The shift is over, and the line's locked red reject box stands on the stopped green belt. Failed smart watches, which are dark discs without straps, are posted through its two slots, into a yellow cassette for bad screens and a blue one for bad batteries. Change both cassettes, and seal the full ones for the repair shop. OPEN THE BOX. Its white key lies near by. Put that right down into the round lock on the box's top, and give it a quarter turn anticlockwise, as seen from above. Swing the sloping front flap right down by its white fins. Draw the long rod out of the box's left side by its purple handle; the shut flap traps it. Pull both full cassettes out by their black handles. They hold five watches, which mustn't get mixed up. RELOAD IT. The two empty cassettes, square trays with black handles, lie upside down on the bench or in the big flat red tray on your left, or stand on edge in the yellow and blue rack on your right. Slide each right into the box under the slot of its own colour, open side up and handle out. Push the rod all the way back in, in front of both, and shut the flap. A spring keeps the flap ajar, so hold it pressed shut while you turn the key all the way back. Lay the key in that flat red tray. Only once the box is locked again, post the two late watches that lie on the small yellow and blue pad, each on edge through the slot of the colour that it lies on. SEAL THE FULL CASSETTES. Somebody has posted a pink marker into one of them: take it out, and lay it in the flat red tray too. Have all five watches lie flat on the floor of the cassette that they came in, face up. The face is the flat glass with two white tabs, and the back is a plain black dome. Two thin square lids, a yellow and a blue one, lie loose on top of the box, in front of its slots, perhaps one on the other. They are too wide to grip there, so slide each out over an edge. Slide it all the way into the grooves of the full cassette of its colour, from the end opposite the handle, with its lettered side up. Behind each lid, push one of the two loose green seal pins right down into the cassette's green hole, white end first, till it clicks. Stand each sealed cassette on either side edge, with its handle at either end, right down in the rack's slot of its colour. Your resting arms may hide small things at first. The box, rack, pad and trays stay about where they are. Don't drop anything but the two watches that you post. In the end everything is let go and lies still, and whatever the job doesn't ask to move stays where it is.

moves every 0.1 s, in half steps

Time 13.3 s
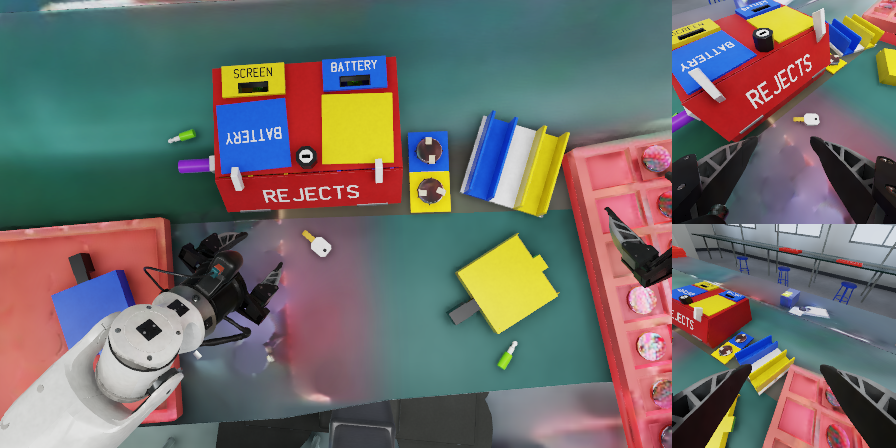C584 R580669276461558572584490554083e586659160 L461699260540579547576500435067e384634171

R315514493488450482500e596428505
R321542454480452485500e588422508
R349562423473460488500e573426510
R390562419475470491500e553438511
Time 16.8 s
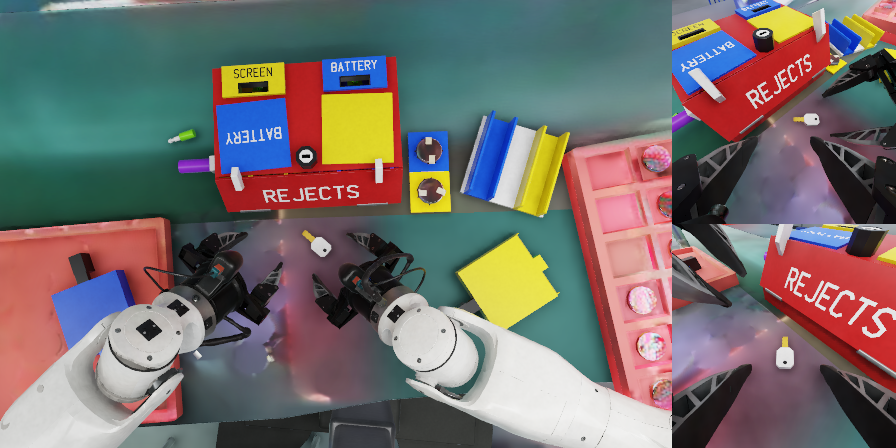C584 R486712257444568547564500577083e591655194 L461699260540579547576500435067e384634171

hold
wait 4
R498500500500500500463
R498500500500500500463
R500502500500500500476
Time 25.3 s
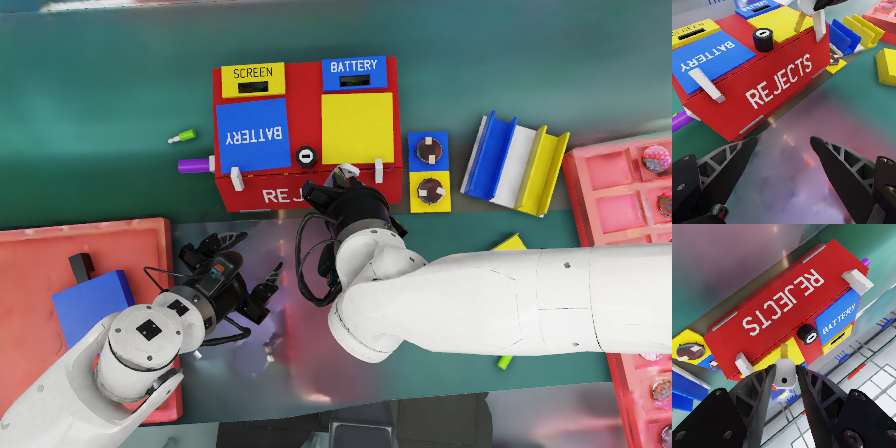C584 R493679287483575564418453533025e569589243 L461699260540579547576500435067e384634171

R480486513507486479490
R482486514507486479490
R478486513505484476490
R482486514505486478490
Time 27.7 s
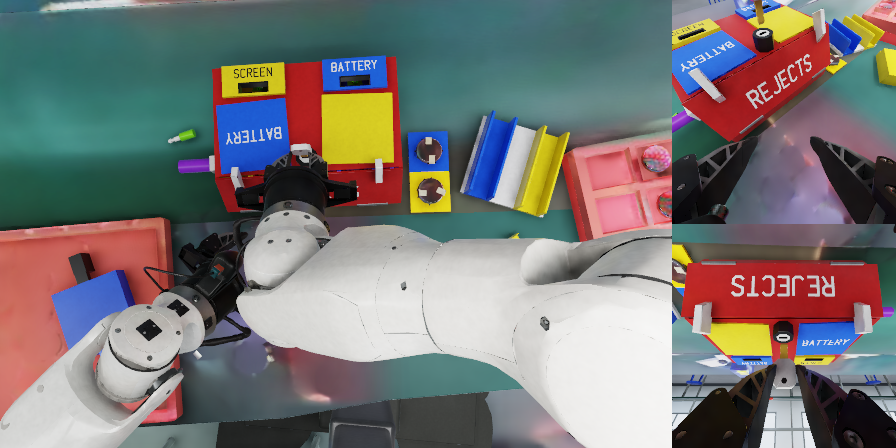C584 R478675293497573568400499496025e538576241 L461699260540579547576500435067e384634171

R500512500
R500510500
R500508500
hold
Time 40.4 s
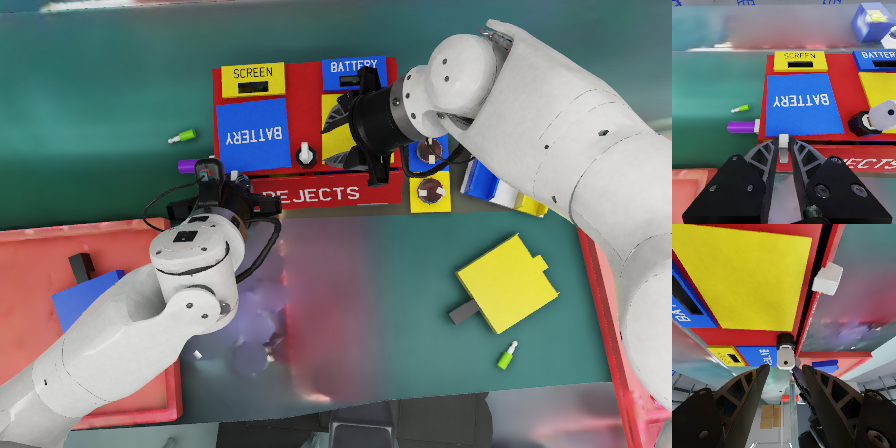C584 R484675295434575495508500400041e554578243 L453689287497582557600500504010e396645201

hold
hold
hold
L503496480504500501500
L503492460508500501500
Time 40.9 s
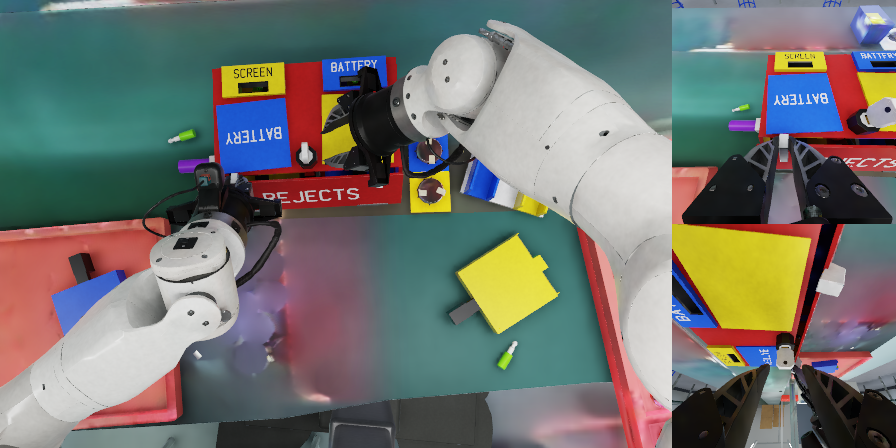C584 R484675294434575495508500400041e554578243 L453689285497581559600500505010e395644199

L504496440510502501500
L505502432512502500500
L506512428512502500500
L506522428510502501500
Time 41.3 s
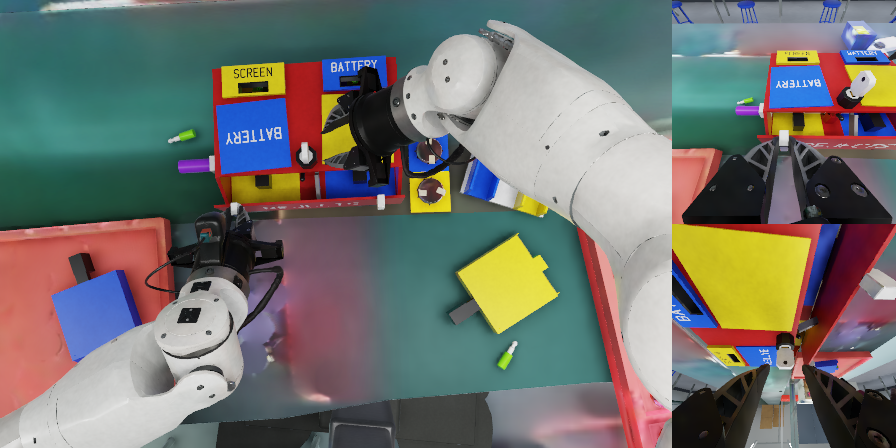C584 R484675294434575495508500400041e554578243 L453689273497574568600500505010e389641190

L505534432510500501500
L505542434510500501500
L504554438506502501500
L504564444506502501500
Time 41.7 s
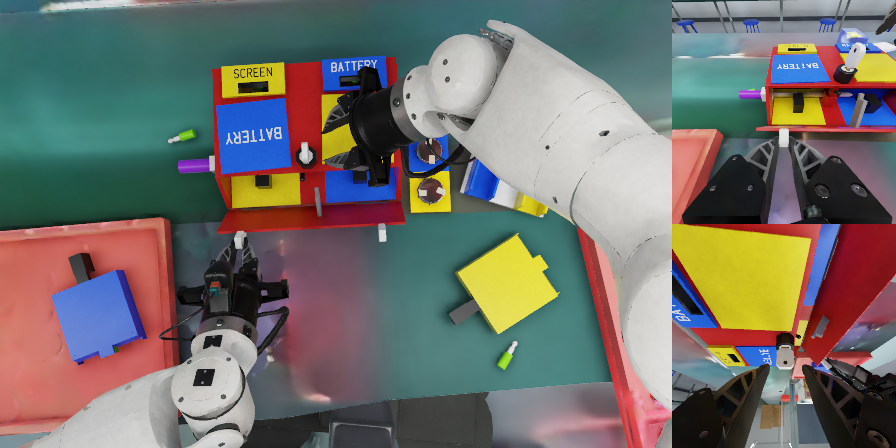C584 R484675294434575495508500400041e554578243 L454695262496566575600500505010e387639182

L504570454508502501500
L503570462506502501500
L499544480
L497536490504498501500e511518479
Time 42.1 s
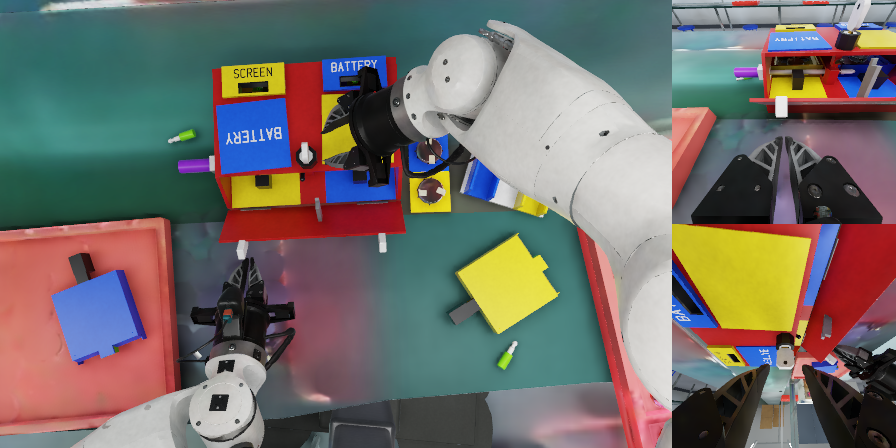C584 R484675294434575495508500400041e554578243 L455706256497563578600500504004e388641178

L500500500500500500500
L500500500500500500500
L501494508
L500506498
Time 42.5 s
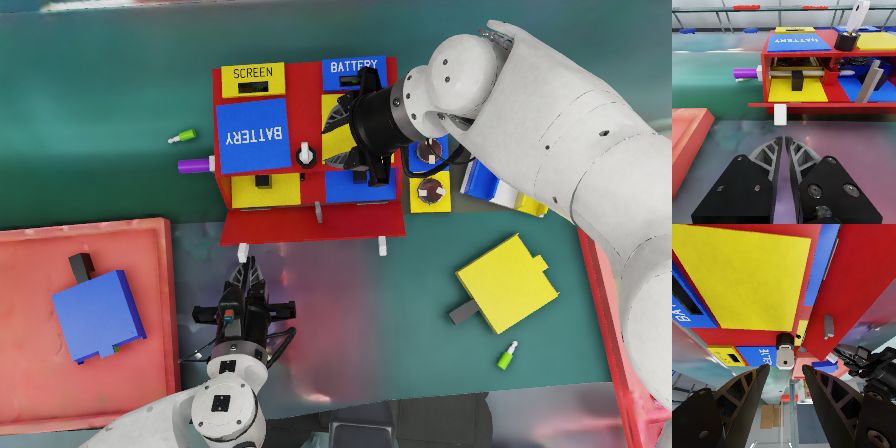C584 R484675294434575495508500400041e554578243 L455706257497562579600500504004e389642177

hold
hold
hold
hold
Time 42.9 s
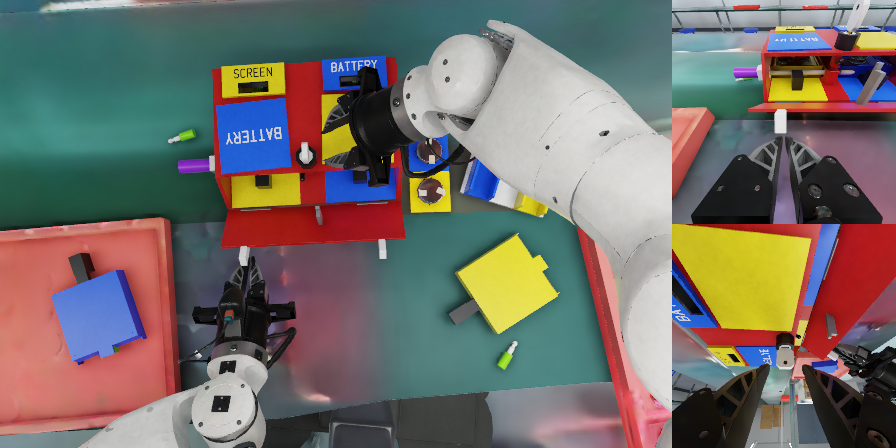C584 R484675294434575495508500400041e554578243 L455706256497562578600500504004e389642177

hold
hold
hold
hold
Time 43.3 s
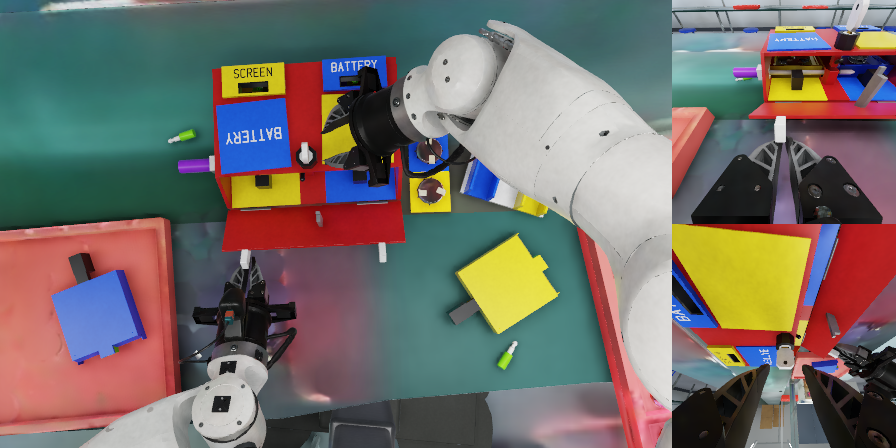C584 R484675294434575495508500400041e554578243 L455706256497562578600499504004e389642177

hold
hold
hold
hold
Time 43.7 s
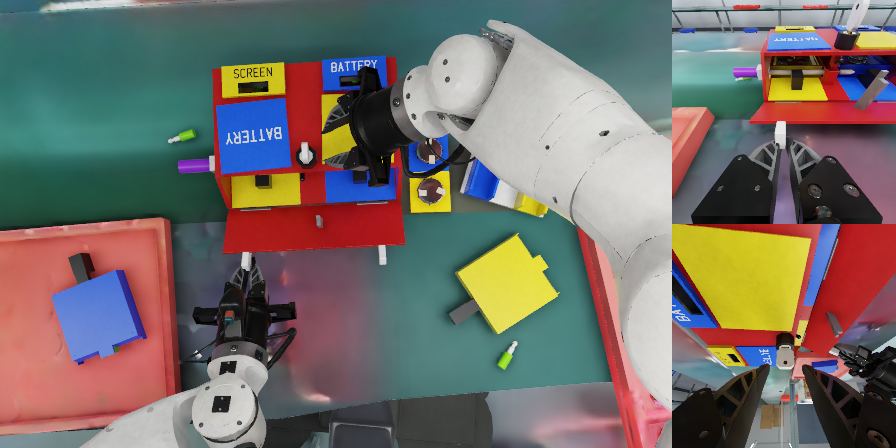C584 R484675294434575495508500400041e554578243 L455706256497562578600499504004e389643177

hold
L500510500
L500520498
L501524496
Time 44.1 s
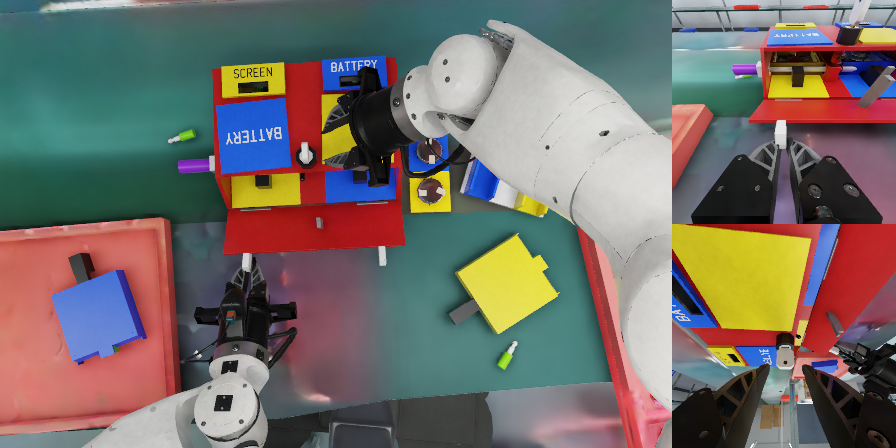C584 R484675294434575495508500400041e554578243 L455709256497562579600500504004e390643176

L500524498
L500522500
L500520500
L500516500
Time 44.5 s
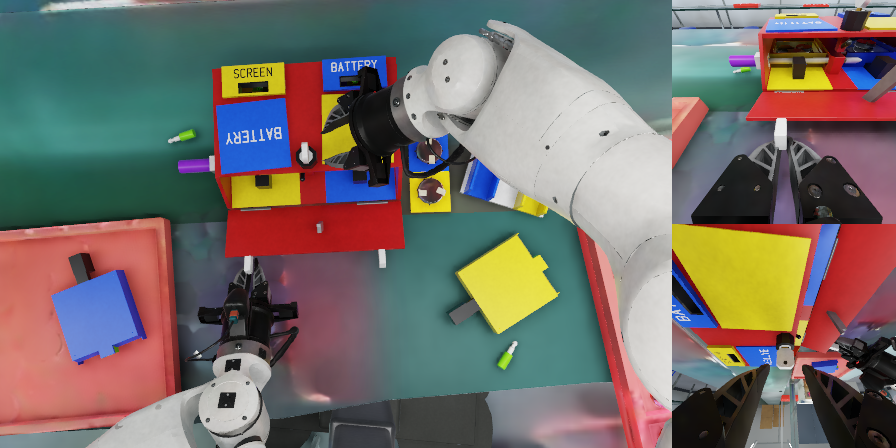C584 R484675294434575495508500400041e554578243 L455713256497562578600500504004e391645176

L500516500
L500516500
L502516500
L502510502
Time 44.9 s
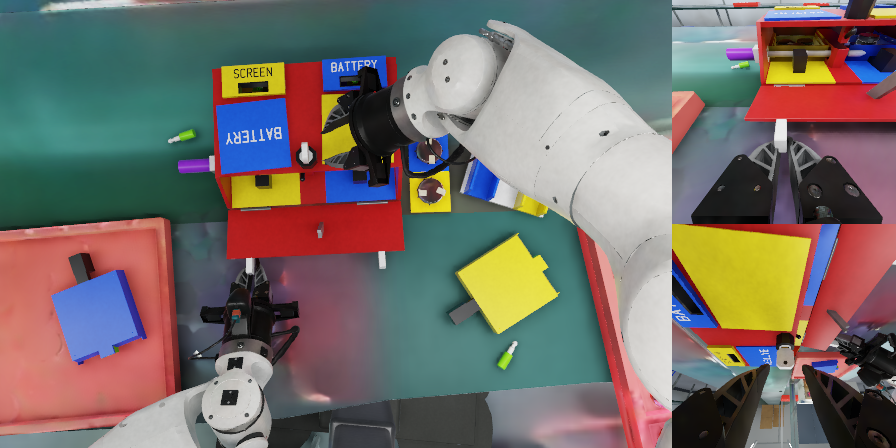C584 R484675294434575495508500400041e554578243 L455716256497562578600500504004e392646176

L500504502
hold
hold
hold
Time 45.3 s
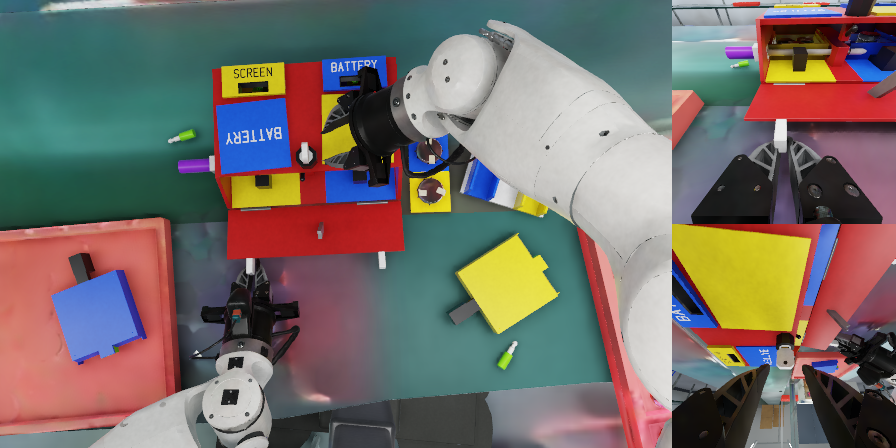C584 R484675294434575495508500400041e554578243 L455716256497562578600500504004e392646176

L502500502500500500526
L500500502500500500526
L500498502500500500516
hold
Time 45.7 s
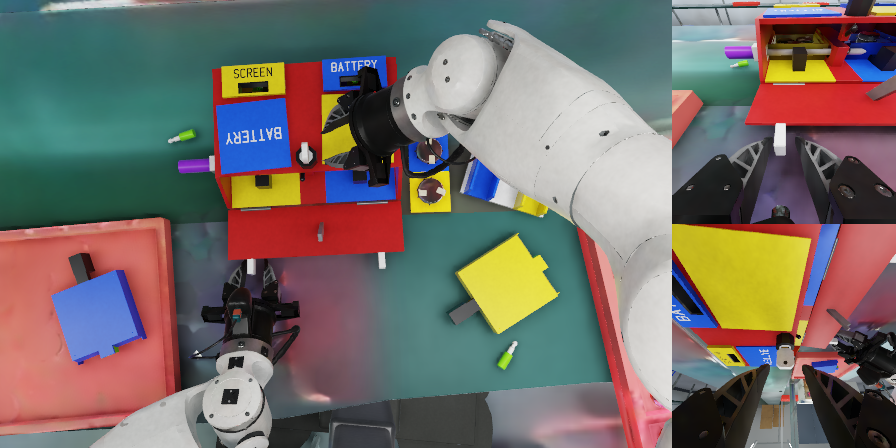C584 R484675294434575495508500400041e554578243 L455716256497562578600499504029e392646176

hold
hold
hold
L500482486
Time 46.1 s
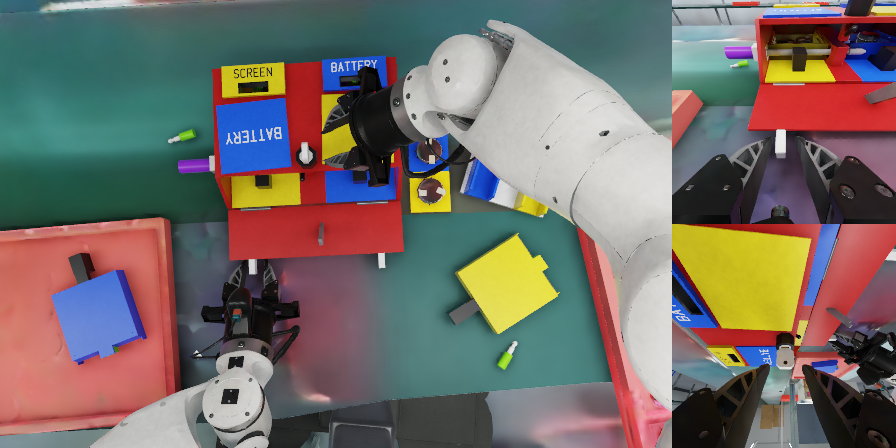C584 R484675294434575495508500400041e554578243 L455716256497562578600500504029e391645176

L502466472
L500448482497506506512
L494438499496512514512
L489454521497518520507
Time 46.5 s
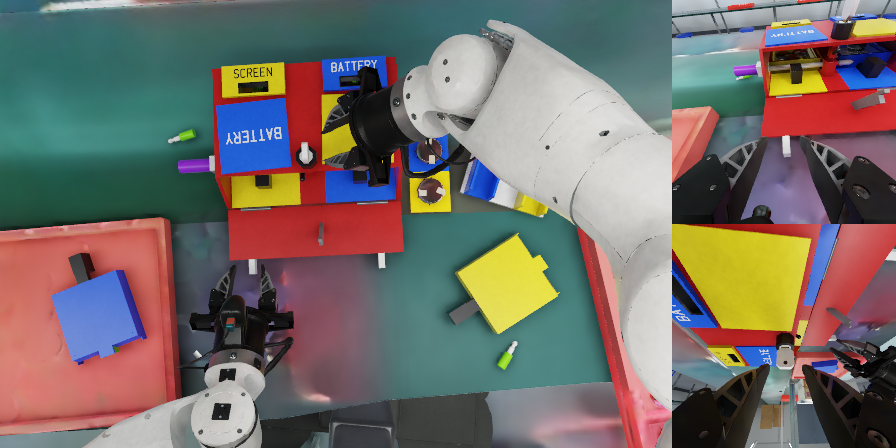C584 R484675294434575495508500400041e554578243 L454706254497564577600507498041e388640177

L488480529495522524500
L483492534493524525500
L481492534493524525500
L479492534494524527500
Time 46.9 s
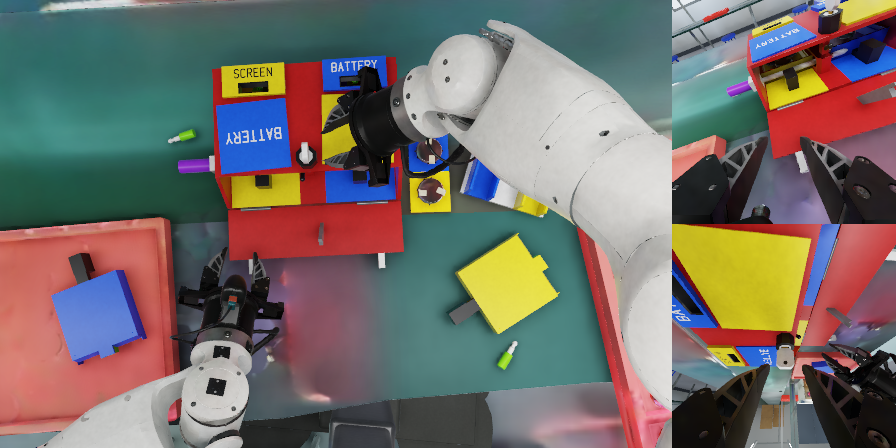C584 R484675294434575495508500400041e554578243 L450704260498568574595525479041e385636181

L479492534494524527500
L479494534495526525500
L479494536495526525500
L479494536493524525500e496488512
